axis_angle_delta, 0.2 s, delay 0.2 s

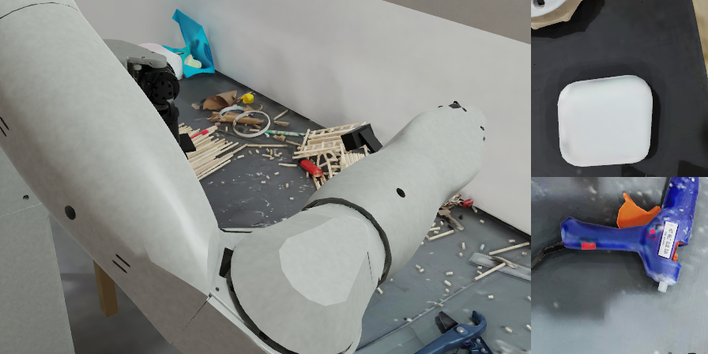R 476 -284 159, -9 57 -82, 99 16 0, 46. L 352 109 63, 0 0 -100, -96 29 0, 29. Camera -136 -877 703, 51 70 -49, 81 -59 0

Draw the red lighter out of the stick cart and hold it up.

right position: -0.2 0.1 -0.3; rotation: 0.23 -0.56 0.79 0.3; gripper: 4.6
left position: 5.4 -0.5 1.8; rotation: -0.61 -0.54 0.57 2.9; gripper: 3.0
